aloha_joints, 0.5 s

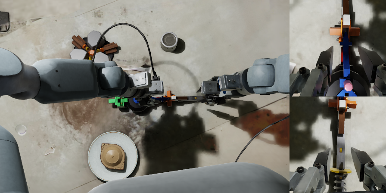R joints 8 44 -111 83 43 7 -10, 327 -204 61, 7 46 -88, 100 -5 5, 32. L joints -5 -74 103 -75 -58 7 12, 346 -62 64, -5 -50 -86, -100 8 1, 38. Camera 117 19 1204, 20 -3 -98, -14 -99 0
[-0.089, -1.288, 1.801, -1.313, -1.004, 0.127, 0.206, 0.37, 0.131, 0.770, -1.942, 1.445, 0.751, 0.129, -0.175, 0.31]

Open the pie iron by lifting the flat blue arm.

[-0.086, -1.288, 1.797, -1.314, -1.002, 0.130, 0.207, 0.37, 0.099, 0.791, -1.919, 1.385, 0.821, 0.145, -0.227, 0.32]
